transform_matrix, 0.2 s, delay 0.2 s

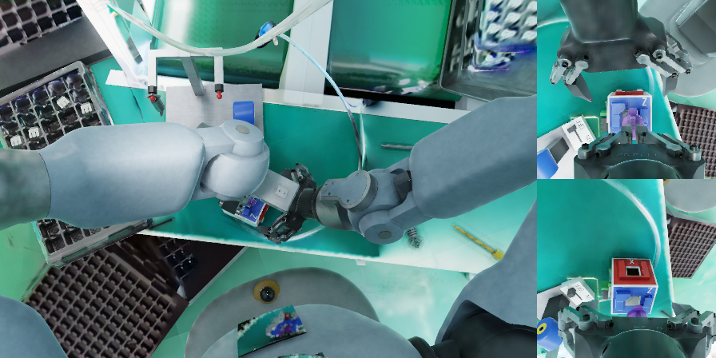R 294 -61 107, 32 48 -82, -76 65 9, 99. L 316 -26 119, 0 0 -100, -70 72 0, 6. Camera 154 -17 1129, 17 -6 -98, -33 -94 0
right matrix: -0.574 -0.755 0.316 0.294 -0.588 0.649 0.483 -0.061 -0.570 0.092 -0.816 0.107; gripper: 0.099
left matrix: -0.716 -0.699 -0.002 0.316 -0.699 0.716 0.000 -0.026 0.001 0.001 -1.000 0.119; gripper: 0.006

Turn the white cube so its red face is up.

right matrix: -0.541 -0.735 0.408 0.280 -0.541 0.676 0.500 -0.070 -0.644 0.050 -0.764 0.084; gripper: 0.103
left matrix: -0.704 -0.710 -0.001 0.320 -0.710 0.704 0.000 -0.030 0.001 0.001 -1.000 0.116; gripper: 0.000
